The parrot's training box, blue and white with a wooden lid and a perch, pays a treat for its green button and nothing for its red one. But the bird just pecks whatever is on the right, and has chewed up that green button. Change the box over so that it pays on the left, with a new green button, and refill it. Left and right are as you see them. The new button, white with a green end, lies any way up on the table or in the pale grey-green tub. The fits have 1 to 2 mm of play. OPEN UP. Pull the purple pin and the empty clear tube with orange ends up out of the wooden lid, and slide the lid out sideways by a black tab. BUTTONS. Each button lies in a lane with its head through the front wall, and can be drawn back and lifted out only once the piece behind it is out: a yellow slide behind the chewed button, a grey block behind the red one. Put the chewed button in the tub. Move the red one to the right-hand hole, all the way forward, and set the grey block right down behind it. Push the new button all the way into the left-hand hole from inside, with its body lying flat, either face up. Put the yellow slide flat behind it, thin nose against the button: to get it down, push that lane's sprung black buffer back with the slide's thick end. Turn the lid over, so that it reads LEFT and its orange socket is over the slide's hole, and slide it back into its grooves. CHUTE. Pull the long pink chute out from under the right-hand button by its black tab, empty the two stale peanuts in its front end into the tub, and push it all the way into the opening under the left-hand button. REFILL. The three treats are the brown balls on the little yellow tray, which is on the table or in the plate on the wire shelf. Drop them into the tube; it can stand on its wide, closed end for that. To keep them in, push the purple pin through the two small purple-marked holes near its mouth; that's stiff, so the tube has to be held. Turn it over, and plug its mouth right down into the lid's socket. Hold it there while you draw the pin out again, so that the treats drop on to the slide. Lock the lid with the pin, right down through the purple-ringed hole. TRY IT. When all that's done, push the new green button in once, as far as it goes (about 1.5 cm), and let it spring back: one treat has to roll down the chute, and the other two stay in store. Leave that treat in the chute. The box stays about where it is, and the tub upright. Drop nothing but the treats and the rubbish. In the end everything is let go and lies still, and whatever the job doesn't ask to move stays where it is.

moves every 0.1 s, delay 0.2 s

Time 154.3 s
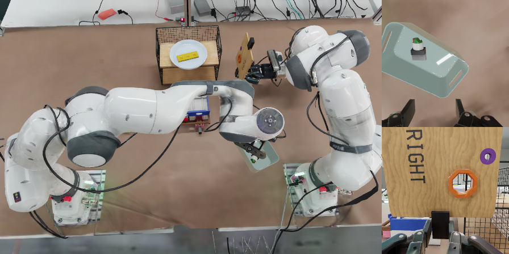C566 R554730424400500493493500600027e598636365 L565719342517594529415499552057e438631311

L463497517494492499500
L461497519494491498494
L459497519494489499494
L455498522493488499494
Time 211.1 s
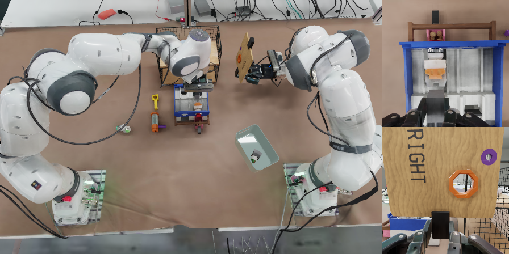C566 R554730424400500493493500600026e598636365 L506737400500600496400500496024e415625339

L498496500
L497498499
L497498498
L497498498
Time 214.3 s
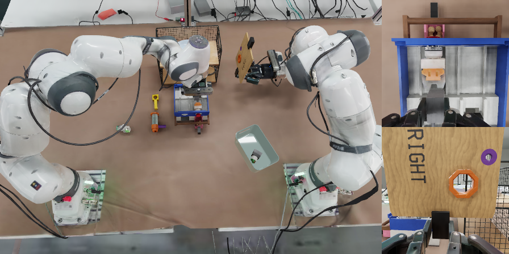C566 R554730424400500493493500600026e598636365 L506741400500600500400500495024e416625339

L506508489
L504508488
L501505488
L500505486
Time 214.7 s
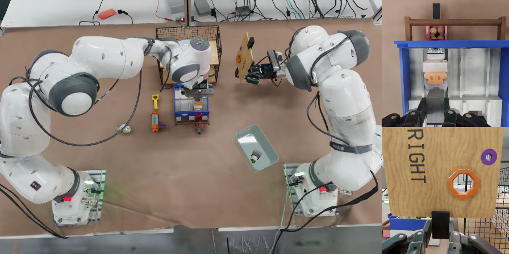C566 R554730424400500493493500600026e598636365 L507742399500600500400500495024e416625339

L498505485
L497505486
L496505487
L495505488
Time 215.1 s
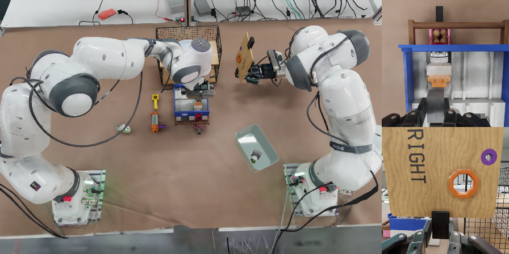C566 R554730424400500493493500600026e598636365 L508742398500600500400500495024e417625339

L495505488
L495505488
L495505488
L495505488
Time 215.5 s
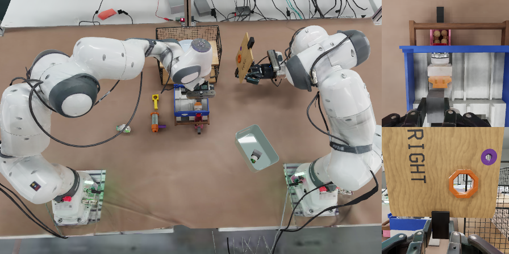C566 R554730424400500493493500600026e598636365 L508742397501600501400501495024e417625338

L495505488
L495505489
L495505489
L495505489
L495505489
L495505489
L496502491
L497498494
L498494497
L499491500
L499491500
L499491500
L498491504
L496490508
L496491511
L495491515
L496492513
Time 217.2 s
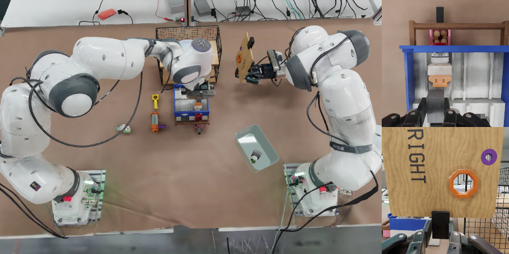C566 R554730424400500493493500600026e598636365 L508741398500600500400500494024e417625338

L498493510
L499494507
L500495505
L500499504
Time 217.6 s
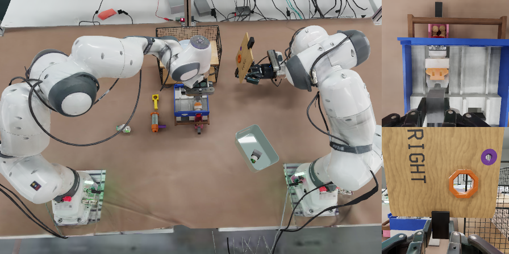C566 R554730424400500493493500600026e598636365 L507741400500600501400500493024e416625339

L500503504
L501508504
L501511504
L502509504
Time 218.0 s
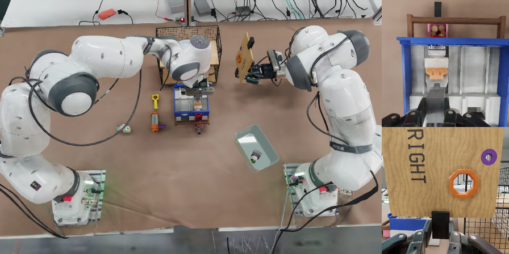C566 R554730424400500493493500600026e598636365 L507741400500600500400500493024e416625339

L503506505
L502503505
L502502506
L502501506
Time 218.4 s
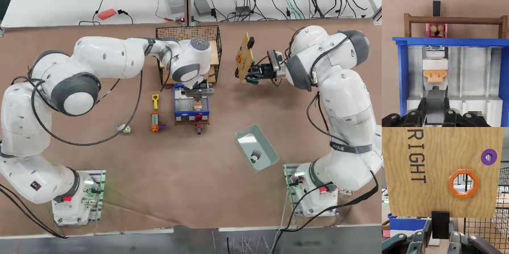C566 R554730424400500493493500600026e598636365 L506743400499600499400499493024e417626340

L502501506
L503501501
L503501495
L503501490
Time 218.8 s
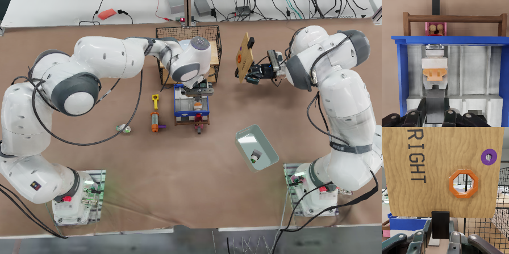C566 R554730424400500493493500600026e598636365 L506743400499600500400499494024e417626340

L503501487
L502501484
L502501482
L501501480
L500501479
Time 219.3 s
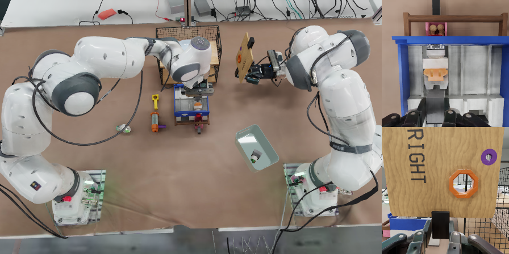C566 R554730424400500493493500600026e598636365 L507743400499600500400499495024e417626340

L498501481
L497501482
L496500483
L496500483
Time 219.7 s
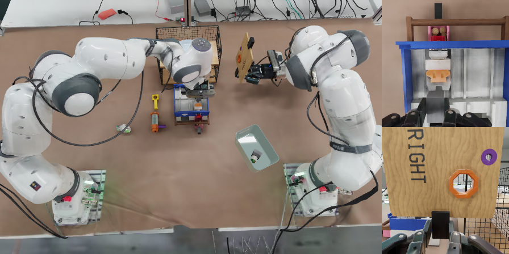C566 R554730424400500493493500600026e598636365 L508743399500600500400500496024e417626339

L496500483
L495500485
L494500488
L494500492
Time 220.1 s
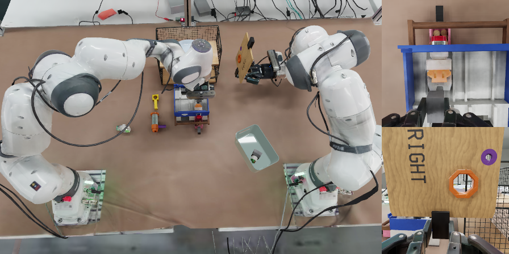C566 R554730424400500493493500600026e598636365 L509743397501600500400501496024e417626339

L495500497
L497499500
L497499500
L497499500
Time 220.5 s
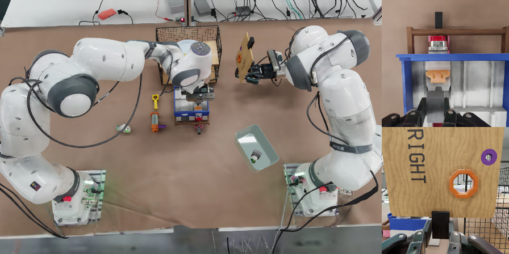C566 R554730424400500493493500600026e598636365 L508743395501600500400501495024e416624338

L497499499
L498499499
hold
hold
hold
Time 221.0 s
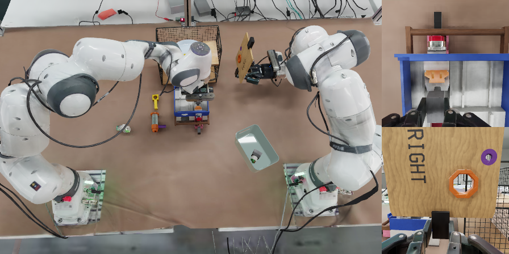C566 R554730424400500493493500600026e598636365 L507744395500600500400500495024e416624338

L499502500
L499505500
L500506500
L500509500
L501511500
L502511500
L504510500
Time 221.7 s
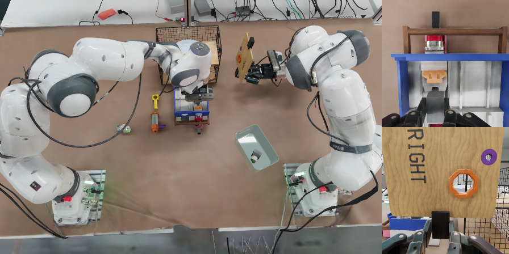C566 R554730424400500493493500600026e598636365 L506744395500600499400499495024e416624338

L505509501
L506508501
L506508501
L506508501
L506508501
L506508501
L506507501
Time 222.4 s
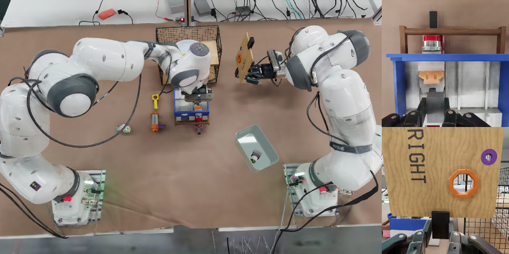C566 R554730424400500493493500600026e598636365 L506745395499600499400499494024e416624338

L506505501
L505502501
L505500501
L505500501
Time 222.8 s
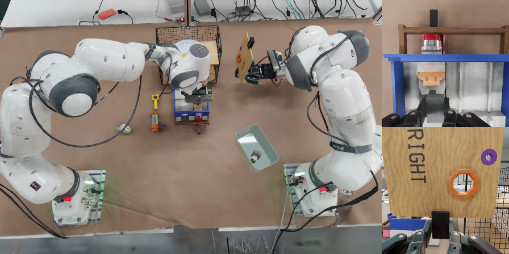C566 R554730424400500493493500600026e598636365 L506747395499600499400499494024e417625339

L505500501
L504500501
L504500501
L504500501
L503500501
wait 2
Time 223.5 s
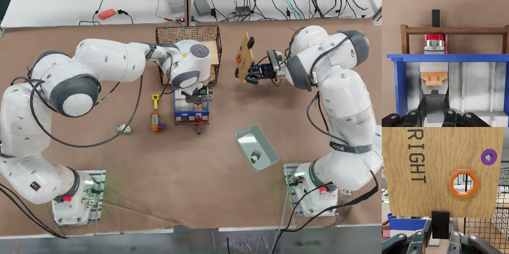C566 R554730424400500493493500600026e598636365 L507747395500600499400500495024e417626339

hold
L498500501
L498500501
L498500501
L498500501
L498500501
L498500501
L498500501500500501514
L498500501500500501514
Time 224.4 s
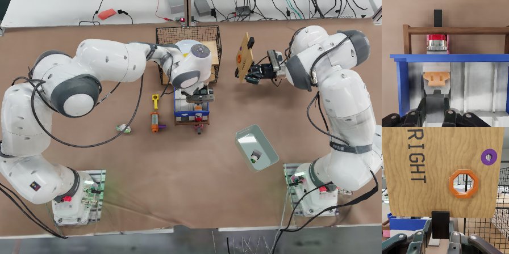C566 R554730424400500493493500600026e598636365 L508747395500600499400500495024e417626339

L498500501500500501514
L498500501500500501508
L498497503
L499493504
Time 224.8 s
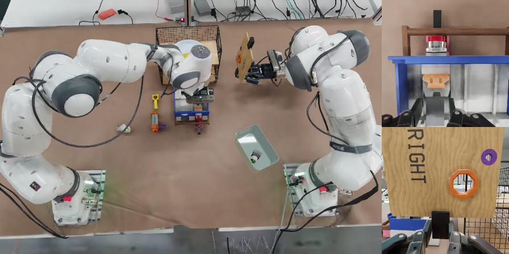C566 R554730424400500493493500600026e598636365 L508748394500600499400500495037e417626339

L499493504
L498494503
L497496502
L497497501
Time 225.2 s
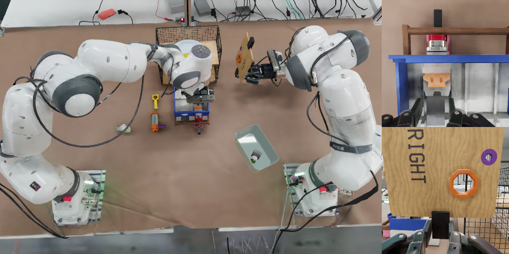C566 R554730424400500493493500600026e598636365 L508748395500600499400500495037e418627339

L497498500
L497498500
L497498500
L497475500
L497453500
L487437498
L478430494499500498500
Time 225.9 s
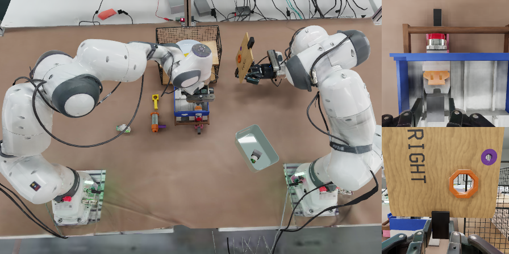C566 R554730424400500493493500600026e598636365 L508745395499600499400499495037e417625339

L466446489494500495508
L455467483490500492508
L448485480487500490507
L445497479486500489507
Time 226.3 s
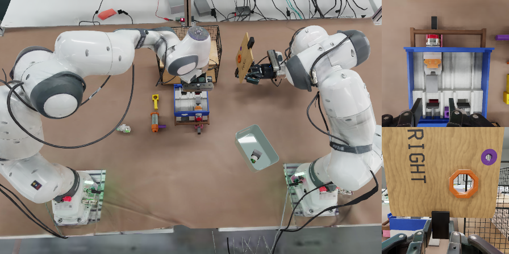C566 R554730424400500493493500600026e598636365 L503726397500600500400500494041e410617334

L448501480486500488507
L450502480487500488507
L467501484492499490500
L469499485492499490507
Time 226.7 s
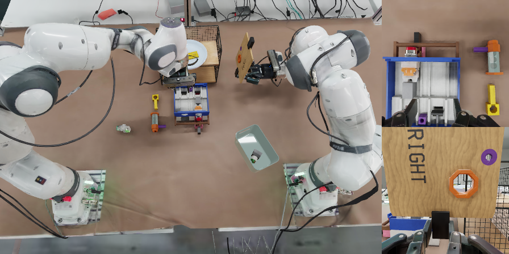C566 R554730424400500493493500600026e598636365 L487724393507599486400506493051e399609330

L469498483491499490506
L463497483489499489506
L470497487492499491500
L467496487491499491507
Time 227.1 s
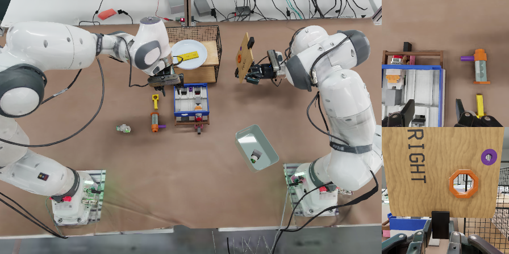C566 R554730424400500493493500600026e598636365 L476724390514596477401512492058e393605327

L466495485490499491507
L461495483488500490507
L471495488491499492500
L469495489491499492507
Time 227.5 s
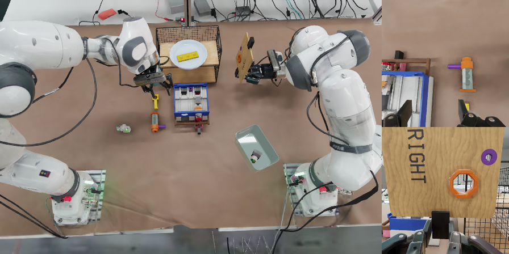C566 R554730424400500493493500600026e598636365 L464725387519593467402517490065e389603325

L468495488490499493507
L462495487488500492507
L473495490491499493500e485496497
L472497491491499493507e485498501
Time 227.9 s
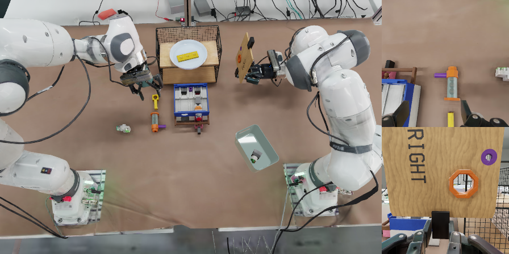C566 R554730424400500493493500600026e598636365 L453724384522588457402519488072e385602325

L470498490490500494507
L465501488488501495507
L474502492492501496500
L473509495492503498500
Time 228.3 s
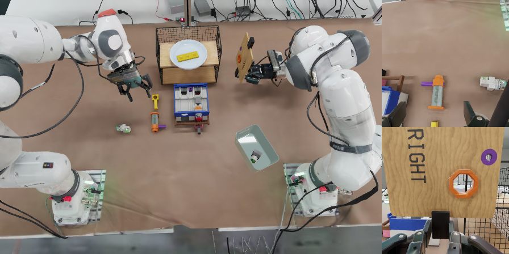C566 R554730424400500493493500600026e598636365 L441723381524582448403519486079e381602326

L471515495492505500500
L467519493490507502500
L470527495490508503500
L474534498491508504500e479525543
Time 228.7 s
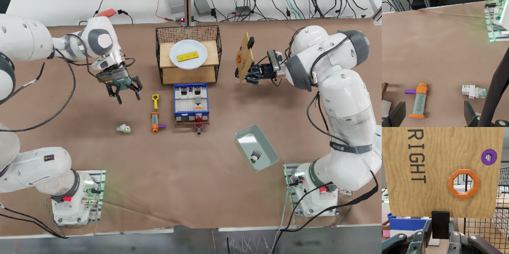C566 R554730424400500493493500600026e598636365 L429725378521578440402516487079e375602328

L479539501492508504500e478529547
L488543502493507505500
L496545502494506505500
L501543502495506505500
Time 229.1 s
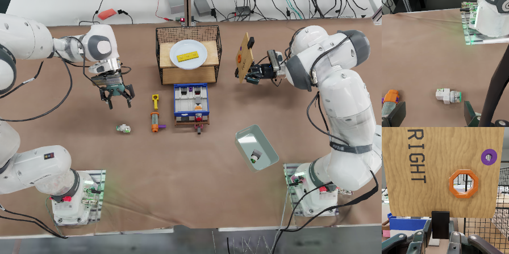C566 R554730424400500493493500600026e598636365 L417734375508574433400507496079e371607336

L506536503497504504500e487533539
L509530500498502502500e486527530
L511525498
L511521496
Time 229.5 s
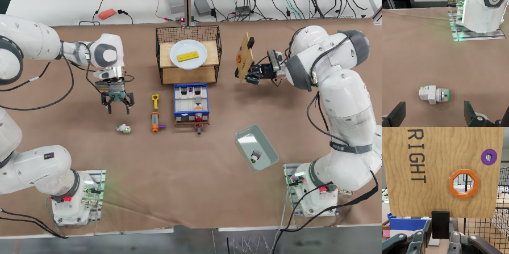C566 R554730424400500493493500600026e598636365 L413744373497571429400499503079e368614346

L509519497501498497500
L509517496501498498500e482513511
L508516495501498498500e480513511
L510516493501498497500
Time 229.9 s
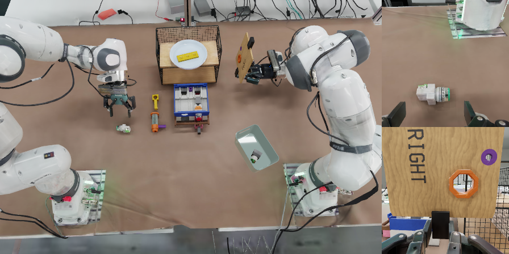C566 R554730424400500493493500600026e598636365 L413749372495570429400498504079e366618350

L510516492501497496500
L510517492501497497500
L509514493501498497500e483512509
L510511495501498498500e484511508
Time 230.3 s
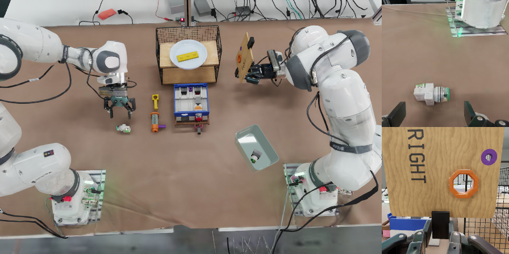C566 R554730424400500493493500600026e598636365 L413751371495570429400498504079e362620351

L511509496500497497500
L512508497500497496500
L511508497500498496500
L511507498501498497500
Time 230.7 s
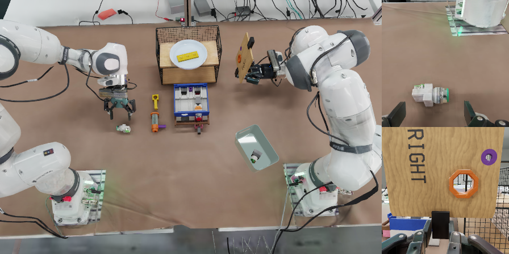C566 R554730424400500493493500600026e598636365 L413753370495570429400497504079e360621352

L510506497500498498500
L506504497
L503503498
hold
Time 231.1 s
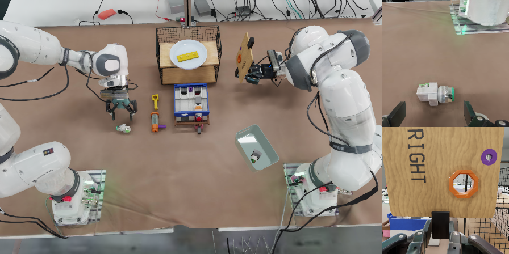C566 R554730424400500493493500600026e598636365 L415754370497570429400499503079e358622353

hold
hold
hold
hold
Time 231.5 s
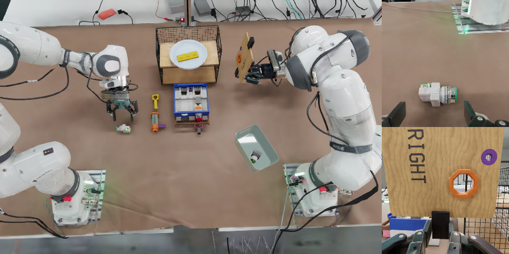C566 R554730424400500493493500600026e598636365 L416755369498570429400500502079e358623354

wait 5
L498500498
L496501495501501500500
L496503494
L497503493e491502500
L497506491e489504501
L498508489
L500511489
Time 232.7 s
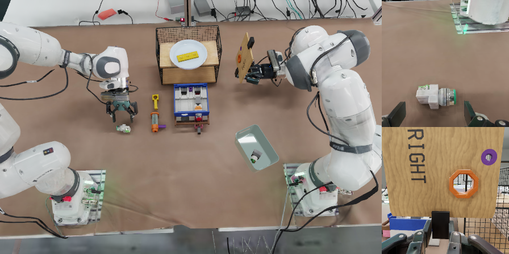C566 R554730424400500493493500600026e598636365 L415756368497571429400499503079e357623353

L502510491
L503510492
L503509493e489512507
L502510493e488512507
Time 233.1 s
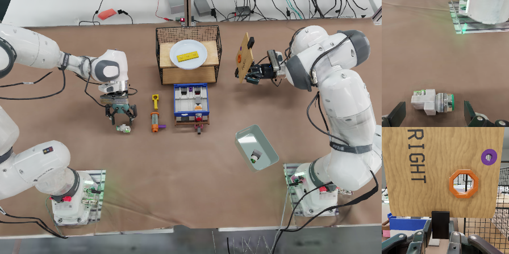C566 R554730424400500493493500600026e598636365 L414757365497571430400499504079e355623353

L503510492
L503510492
L503508494
L503506496
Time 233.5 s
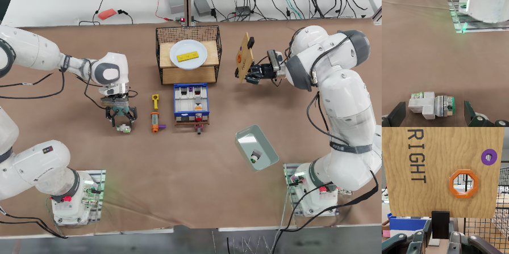C566 R554730424400500493493500600026e598636365 L414759363496571430400498504079e354625354

L503504498
L503503499
L502503499
L502502499
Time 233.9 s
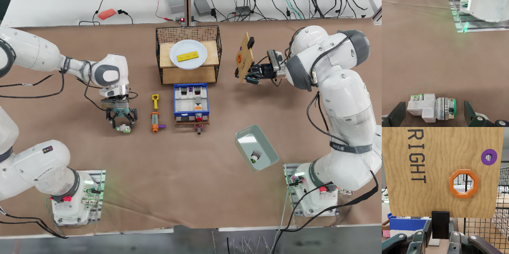C566 R554730424400500493493500600026e598636365 L414761362497571430400499504079e353626354

hold
L501500500499500500460
L501499501500500500460
L500499501500500500460
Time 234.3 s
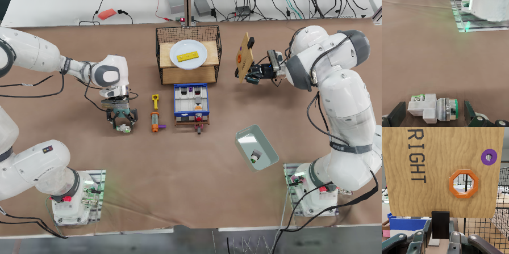C566 R554730424400500493493500600026e598636365 L415761362498571429400500503079e352626355

L500499502500501500460
L499499501500500500460
L499499501500500500460
L499499501500500500460
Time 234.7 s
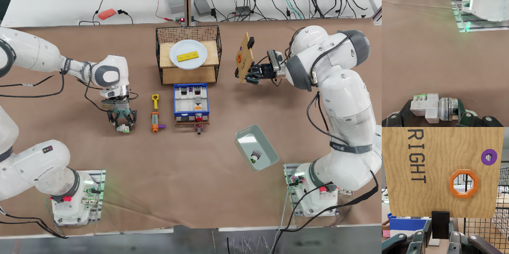C566 R554730424400500493493500600026e598636365 L415761361498571429400500503060e352627355

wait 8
L500490501
L500482501
L499473500
L497468499
L496473499500485516490e510477483
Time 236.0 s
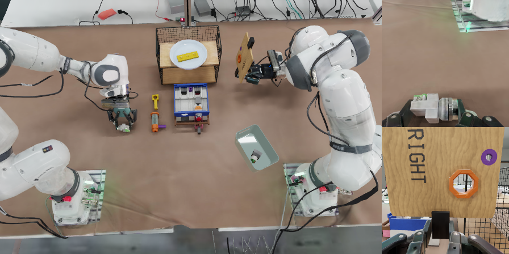C566 R554730424400500493493500600026e598636365 L415760362498571430400501503060e352626354

L496480497501469531490e521475483
L497486496502458543490
L498491495502454548490
L497493496502453550490
